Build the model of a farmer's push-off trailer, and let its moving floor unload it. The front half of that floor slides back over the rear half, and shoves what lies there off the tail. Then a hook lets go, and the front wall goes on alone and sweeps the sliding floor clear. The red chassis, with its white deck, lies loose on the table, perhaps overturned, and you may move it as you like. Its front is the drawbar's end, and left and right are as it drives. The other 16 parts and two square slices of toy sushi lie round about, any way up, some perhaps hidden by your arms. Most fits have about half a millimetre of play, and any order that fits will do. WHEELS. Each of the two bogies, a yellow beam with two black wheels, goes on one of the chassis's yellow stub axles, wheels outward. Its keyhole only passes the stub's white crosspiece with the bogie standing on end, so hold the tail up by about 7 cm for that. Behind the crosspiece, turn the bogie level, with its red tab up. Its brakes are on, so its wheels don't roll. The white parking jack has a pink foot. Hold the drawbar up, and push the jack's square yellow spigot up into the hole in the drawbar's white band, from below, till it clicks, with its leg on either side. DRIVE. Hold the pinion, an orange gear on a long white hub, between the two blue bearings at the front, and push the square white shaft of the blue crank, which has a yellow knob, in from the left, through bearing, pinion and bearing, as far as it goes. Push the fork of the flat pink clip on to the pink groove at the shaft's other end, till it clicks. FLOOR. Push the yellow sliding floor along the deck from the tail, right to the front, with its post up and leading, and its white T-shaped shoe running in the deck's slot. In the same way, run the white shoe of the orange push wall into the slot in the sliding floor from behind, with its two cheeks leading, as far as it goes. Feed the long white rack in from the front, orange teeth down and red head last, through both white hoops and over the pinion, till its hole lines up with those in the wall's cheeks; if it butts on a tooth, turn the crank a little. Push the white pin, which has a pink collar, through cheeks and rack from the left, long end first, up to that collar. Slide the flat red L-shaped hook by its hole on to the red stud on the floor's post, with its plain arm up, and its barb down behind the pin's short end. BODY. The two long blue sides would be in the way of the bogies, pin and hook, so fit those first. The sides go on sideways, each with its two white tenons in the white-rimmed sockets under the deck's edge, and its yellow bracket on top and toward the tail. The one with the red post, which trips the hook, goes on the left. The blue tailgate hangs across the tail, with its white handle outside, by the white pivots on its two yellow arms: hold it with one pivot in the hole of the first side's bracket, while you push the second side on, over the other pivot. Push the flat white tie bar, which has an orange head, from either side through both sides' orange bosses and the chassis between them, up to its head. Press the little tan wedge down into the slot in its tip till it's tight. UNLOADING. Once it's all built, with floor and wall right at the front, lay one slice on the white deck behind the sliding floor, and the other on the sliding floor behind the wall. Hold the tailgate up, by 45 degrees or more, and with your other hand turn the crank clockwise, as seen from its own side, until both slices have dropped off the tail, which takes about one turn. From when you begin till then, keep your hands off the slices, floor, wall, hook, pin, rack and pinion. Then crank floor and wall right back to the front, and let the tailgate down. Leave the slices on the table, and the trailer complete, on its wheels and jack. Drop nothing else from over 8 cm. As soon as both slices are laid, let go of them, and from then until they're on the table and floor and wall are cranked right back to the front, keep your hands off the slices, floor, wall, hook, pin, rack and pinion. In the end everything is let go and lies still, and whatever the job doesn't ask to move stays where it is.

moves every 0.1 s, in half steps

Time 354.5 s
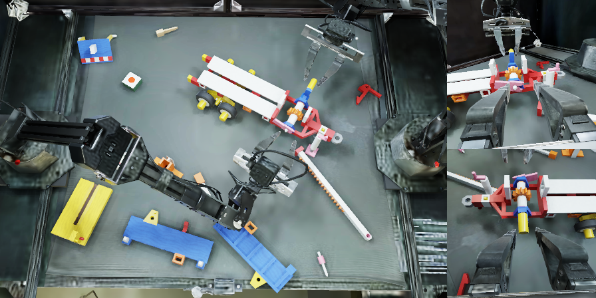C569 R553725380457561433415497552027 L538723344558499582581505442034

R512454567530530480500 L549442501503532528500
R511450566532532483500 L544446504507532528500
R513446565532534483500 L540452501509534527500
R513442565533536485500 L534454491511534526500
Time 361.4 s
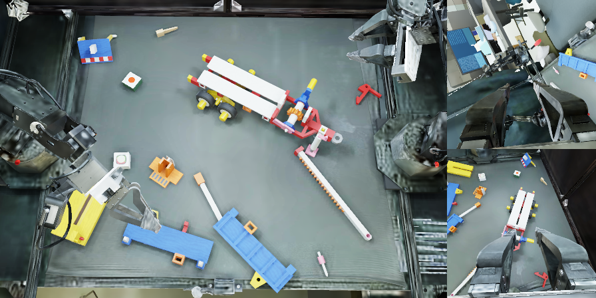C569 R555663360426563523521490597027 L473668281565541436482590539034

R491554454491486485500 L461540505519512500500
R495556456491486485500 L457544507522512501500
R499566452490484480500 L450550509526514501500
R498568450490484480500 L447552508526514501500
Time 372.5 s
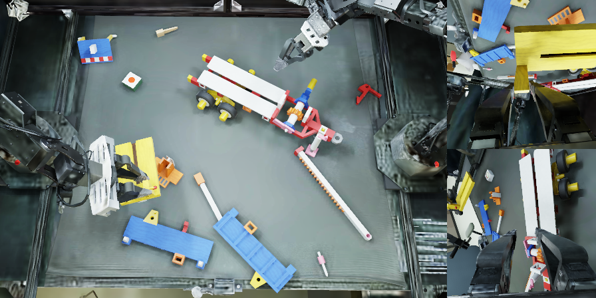C569 R530707379431568474545568558027 L464704309561579499478518596022

R477496532485512506500 L545482541499484498490
R473498537482512506500 L549482550501482497490
R470500543478516506500 L556480562501478497490
R477494535485512506500 L544484546501482497490
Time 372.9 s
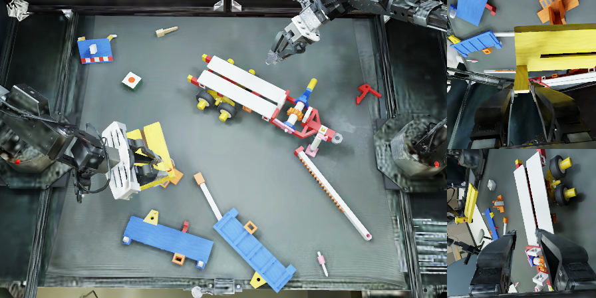C569 R526710384429564471548574546027 L471702318561579506468518593022

R477494535485512506500 L539486549499482498490
R473496537482512506500 L541488557500482500490
R470498543478514506500 L548488572502478499490
R479492536485510506500 L536488556502482499490
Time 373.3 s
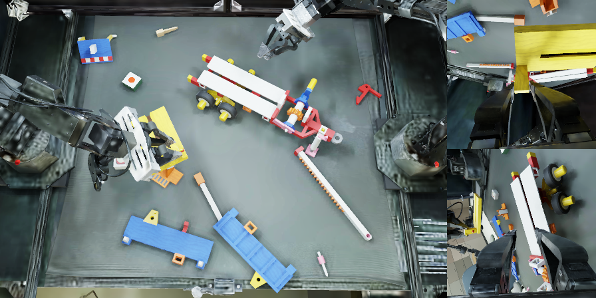C569 R522713390427561470551579534027 L477702328559580514457517589022

R479492536485510506500 L532488553502484499490
R474494539484512508500 L534490561502484499490
R471498545481514507500 L537494578502480499490
R478490534487512505500 L529492560500484500490
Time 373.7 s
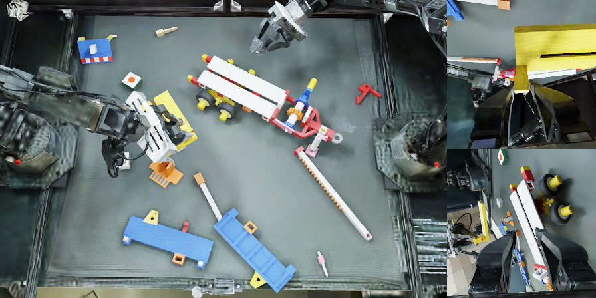C569 R518716395424557468553582520027 L482702339556580520448515584022

R478488534487510505500 L526494559500484500490
R475490536485512506500 L526496566501482502490
R475492543484514508500 L528498581503480501490
R481488535488510507500 L520498565503484501490
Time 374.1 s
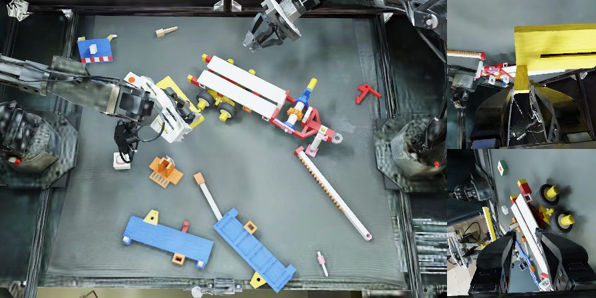C569 R514719400422554468554584509027 L485702349552581526441513580022

R483484531491508508500 L518498561503486501490
R484482528492508507500 L518502566501484502490
R482482529491508508500 L517502583501480502490
R487480524494506506500 L513498565501486502490
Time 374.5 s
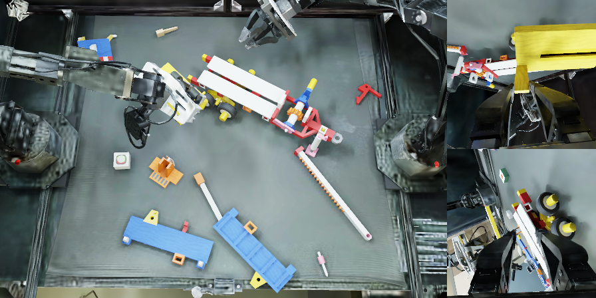C569 R512721404420550468554584498027 L487705362547582532432510573022

R493476516499504505500 L510500564501486502490
R496474509501502506500 L509504569501484502490
R499472510504500507500 L505508583500482504490
R498472508504500507500 L506502564501486502490
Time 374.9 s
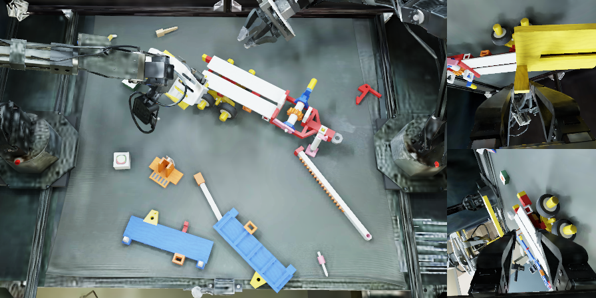C569 R511721405419550468554584496027 L488707372542584536427508568022

R498470508504500507500 L503504563501486502490
R499476505503500505500 L501510567499486503490
R500478504505500504500 L497512581500482504490
R499482503 L498504564501486502490
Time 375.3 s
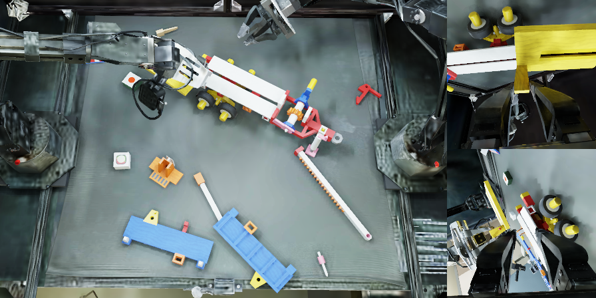C569 R511719406418549469552585497027 L487710385534585539420505560022

R498488501 L495508561501488502490
R500494500 L492510565500488504490
L491512571499486503490
L490512564499486503490
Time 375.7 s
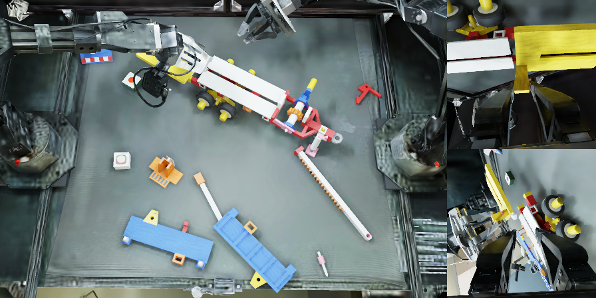C569 R511718406418548469551586498027 L484714395528587541416502554022

L493508551501490502490
L496506540500492500490
L498502532500494500490
L501498525
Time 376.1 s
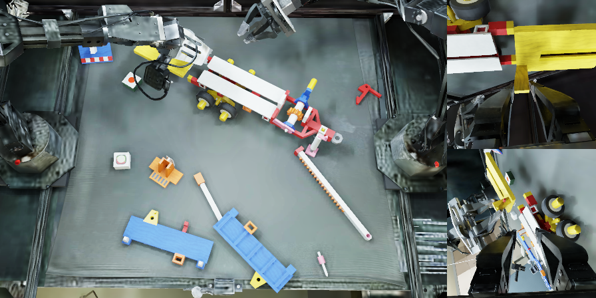C569 R511718406418548469551586498027 L483718401524588541413500550022

L505498516
L511500507502498499490
L514500503
L516500500
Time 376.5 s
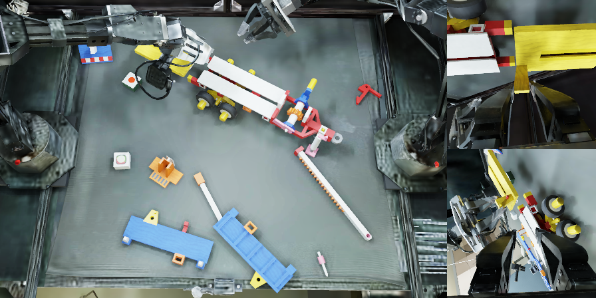C569 R511718406418548469551586498027 L483720402522588542413499549022

L516498500
L515496498
L514494496
L512490497
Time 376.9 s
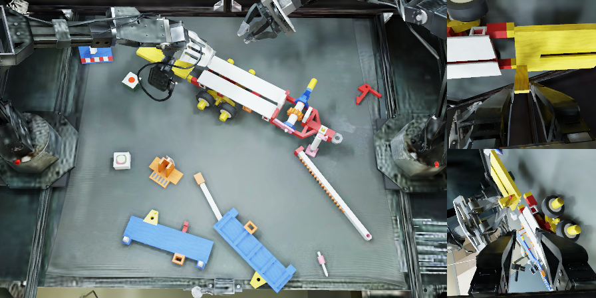C569 R511718406418548469551586498027 L484721402522588542413498548022

L509488499
L510488501
L507488500
L507488500
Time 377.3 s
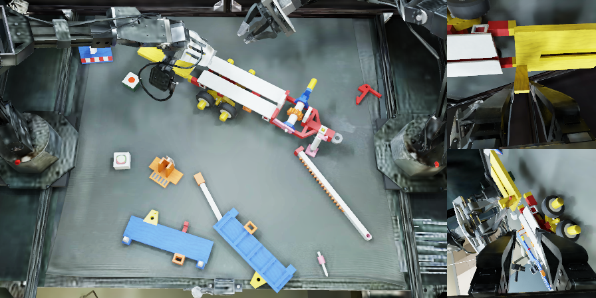C569 R511718406418548469551586498027 L485721402522588542413499549022

L504490500
L503492501
hold
L500496500
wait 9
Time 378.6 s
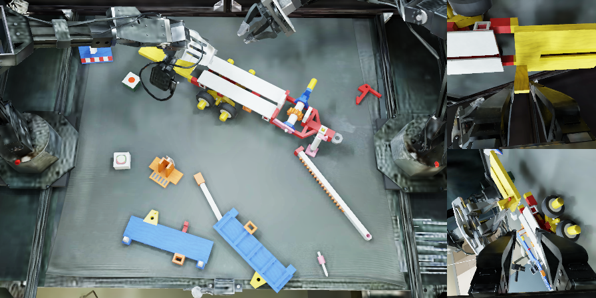C569 R511718406418548469551586498027 L485720402523588542413500549022

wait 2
L504496502501500497490
L509494504502500496490
L510494506
L513496499503500498490
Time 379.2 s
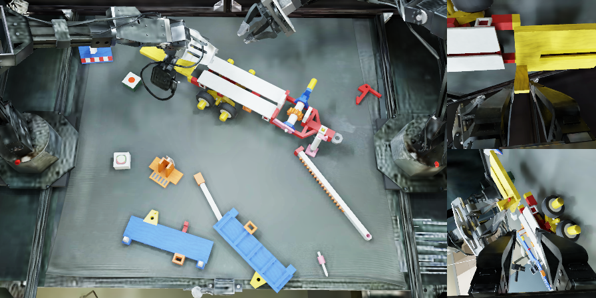C569 R511718406418548469551586498027 L486719402525587543412501548022

L519496496
L514500496
L514504496
L514508496
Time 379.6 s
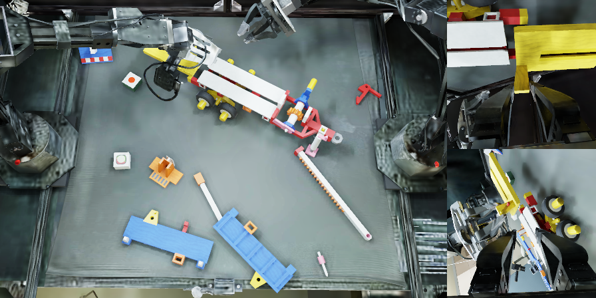C569 R511718406418548469551586498027 L488717401526586544413501549022

L513512495
L510512497
L504512500
L503512501
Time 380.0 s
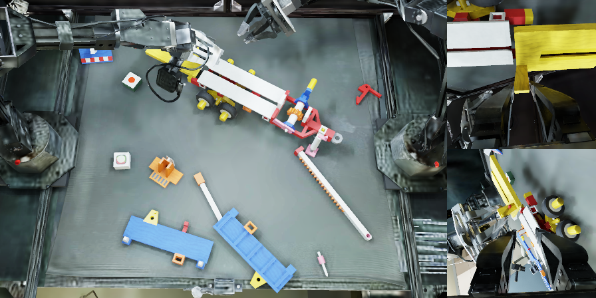C569 R511718406418548469551586498027 L490717400526586544413501549022

L501512502
L501512502
L501506502
L501504502
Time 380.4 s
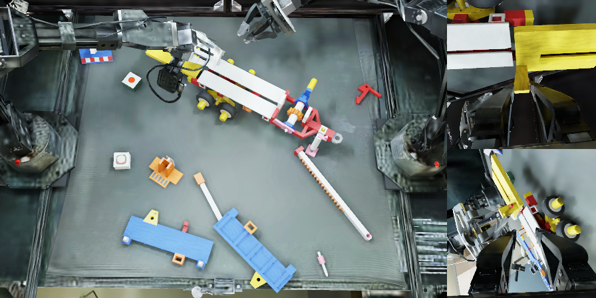C569 R511718406418548469551586498027 L490718401525586544413501549022

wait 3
L493502504
L490502506499502498490
L491502505
L485502509
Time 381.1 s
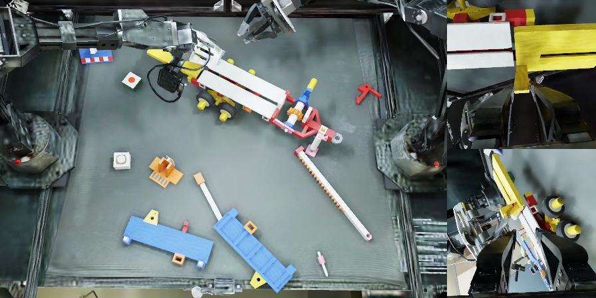C569 R511718406418548469551586498027 L490719401526586544413501549022

L478502511
L479500508
L489498504
L498498497
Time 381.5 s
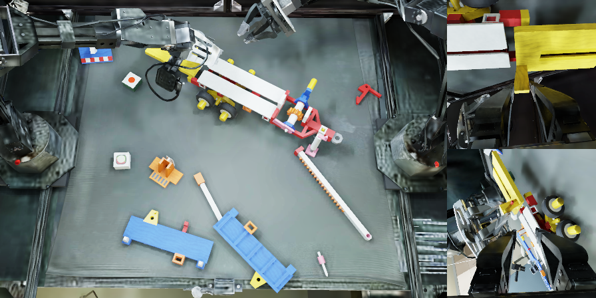C569 R511718406418548469551586498027 L489719402526586544413501549022

L503496493
L508496490
L508498493
L504500495
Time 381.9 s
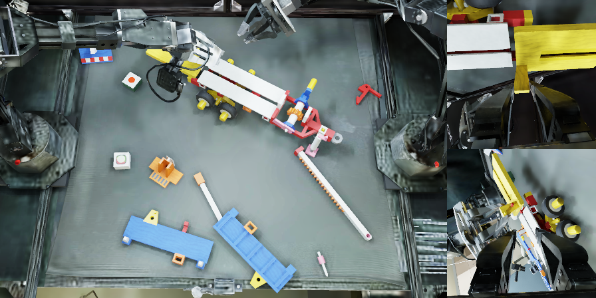C569 R511718406418548469551586498027 L490719401526586544413501549022

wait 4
L503500498
L505500497501502502490
L506500494
L508500493
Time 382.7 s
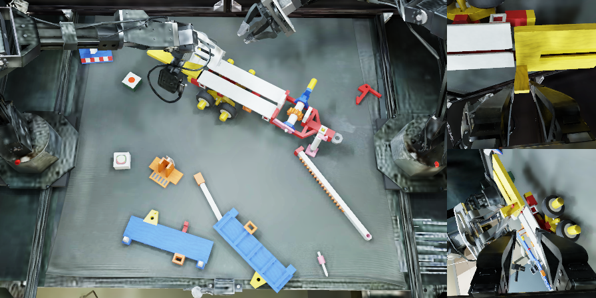C569 R511718406418548469551586498027 L491719400526586544413501550022

L507500496
L507500496
L507500496
L510500494
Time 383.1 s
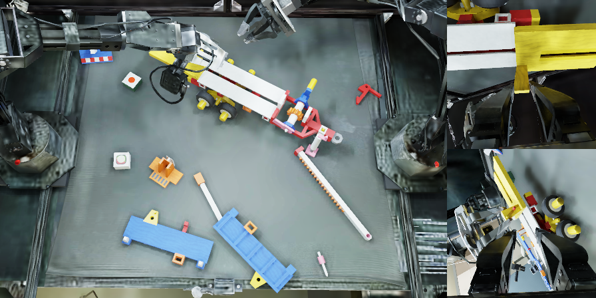C569 R511718406418548469551586498027 L492719400526586544413501550022

L512500493
L510500494
L510500494
L508500493
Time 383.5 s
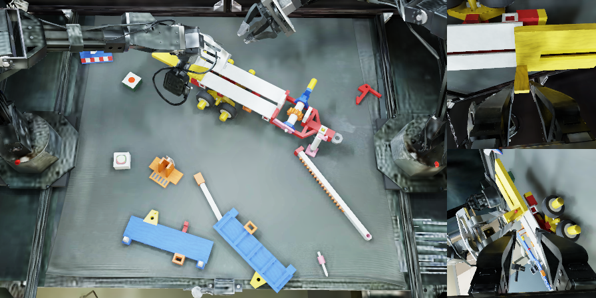C569 R511718406418548469551586498027 L494719399526586544413501550022

L506500494
L506500494
L505500497
hold
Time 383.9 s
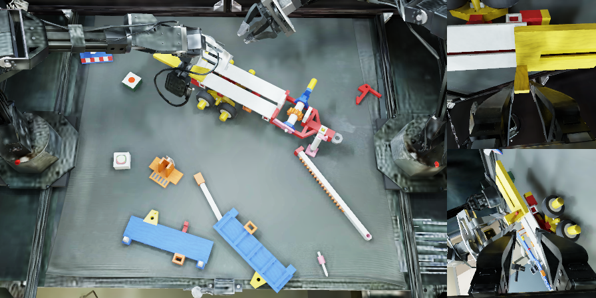C569 R511718406418548469551586498027 L494719398525586544413500550022

hold
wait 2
L507500496
L512500493
L523500484
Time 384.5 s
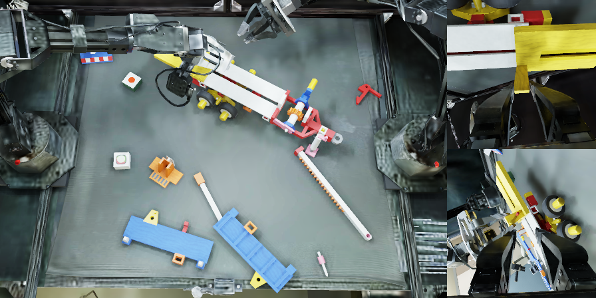C569 R511718406418548469551586498027 L496719398525586544413500549022

L533498478
L537498473
L532498479
L524500486
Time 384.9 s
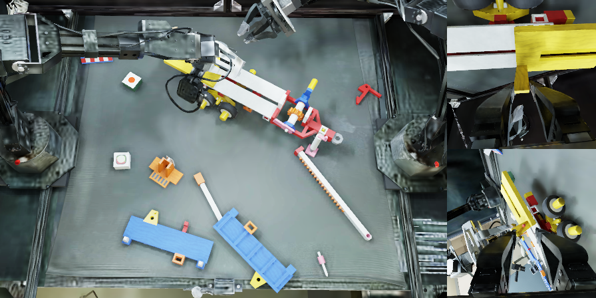C569 R511718406418548469551586498027 L502719394526586544413500550022

L514498492
L509500492
L510498494
L513498490
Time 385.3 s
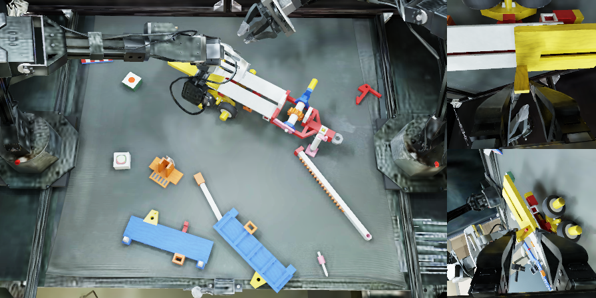C569 R511718406418548469551586498027 L504719393525586544413500550022

L511498491
L513498490
L513498487
L512498488
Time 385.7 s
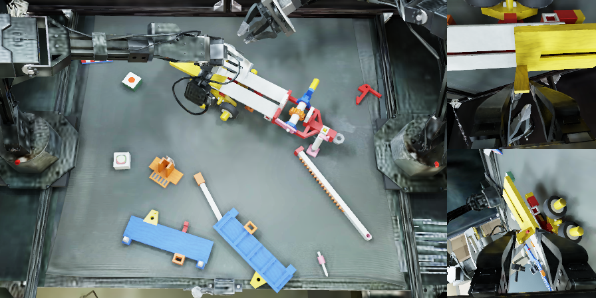C569 R511718406418548469551586498027 L505719393525586544413500549022

L509498488
L507498489
L507498489
L506498490
L504498488
L506498490
